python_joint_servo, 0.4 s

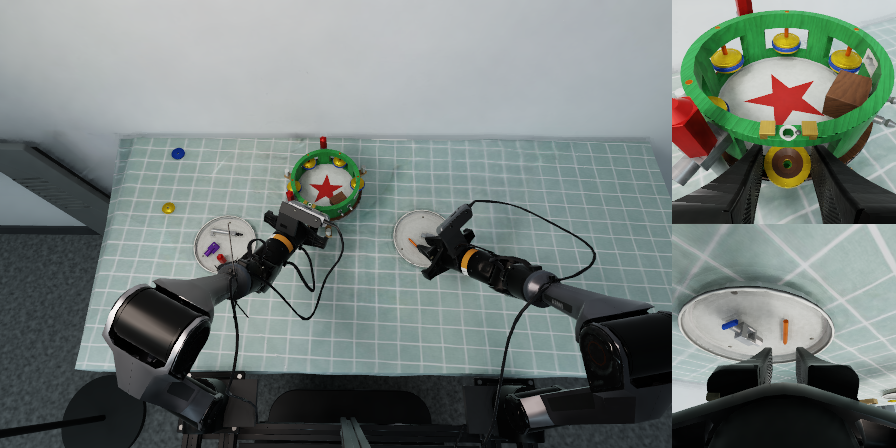R joints 10 99 -31 -61 -24 34, 328 -151 45, 50 47 -73, -69 72 -1, 20. L joints -27 102 -34 3 -33 -5, 384 115 87, 78 -37 -51, -43 -90 0, 33. Camera 36 50 851, 39 1 -92, 2 -100 0
right.servo_j([0.177, 1.724, -0.550, -1.066, -0.416, 0.593])
right.gripper.move(0.020)
left.servo_j([-0.463, 1.772, -0.598, 0.050, -0.584, -0.083])
left.gripper.move(0.033)

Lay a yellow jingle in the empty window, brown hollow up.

right.servo_j([0.179, 1.713, -0.542, -1.053, -0.420, 0.587])
right.gripper.move(0.021)
left.servo_j([-0.461, 1.770, -0.597, 0.051, -0.580, -0.083])
left.gripper.move(0.046)
